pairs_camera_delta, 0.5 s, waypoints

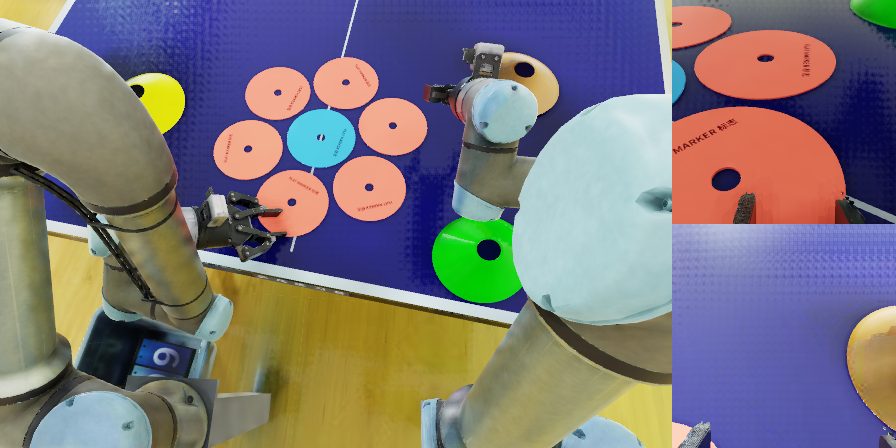R 245 -260 801, 9 -39 92, 99 13 -5, 87. L -117 0 805, 79 -4 61, 30 89 -33, 45. Camera 756, -2 -37 -93

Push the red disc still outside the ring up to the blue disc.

R: position x=+39 y=+2 z=-41 rotation rx=+0.1 ry=+1.3 rz=+3.2 grip=-1 | L: position x=+1 y=-10 z=-9 rotation rx=-0.4 ry=-0.7 rz=-0.7 grip=+1
